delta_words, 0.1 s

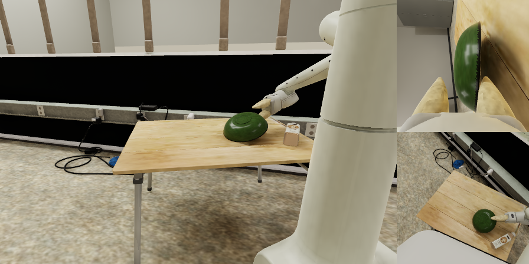R 257 239 974, -76 26 -60, 19 97 18, 71. Camera 332, 0 31 95, 100 0 0

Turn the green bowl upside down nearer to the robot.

R right 5 down 16 away 5 tipright 1 open 10
